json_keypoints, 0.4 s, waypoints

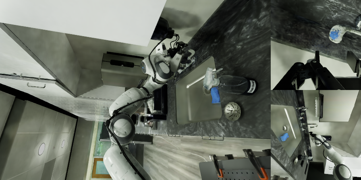R 839 -82 136, 56 -7 -82, -8 99 -15, 55. Camera 130 -600 555, 54 83 -14, 2 -18 -98
{"arm": {"points": [772.0, -72.9, 235.4, 842.6, -118.5, 141.9, 836.3, -45.0, 131.1]}}

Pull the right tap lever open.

{"arm": {"points": [772.2, -74.5, 234.7, 843.3, -119.1, 141.3, 837.1, -45.8, 131.1]}}
